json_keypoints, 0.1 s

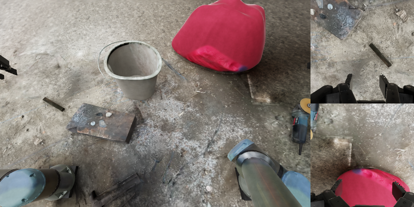R 371 -542 422, 45 1 -89, 0 100 2, 87. L 397 593 346, 20 -9 -98, -33 93 -15, 51. Camera 70 -2 765, 43 1 -90, 1 -100 -1
{"right": {"points": [316.8, -543.9, 529.6, 370.5, -596.1, 421.6, 371.0, -488.9, 423.2]}, "left": {"points": [373.7, 603.2, 462.7, 385.5, 625.8, 340.3, 408.8, 559.8, 350.7]}}

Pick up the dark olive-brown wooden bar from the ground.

{"left": {"points": [411.5, 648.3, 408.6, 395.9, 656.6, 284.7, 433.2, 597.1, 296.5]}}
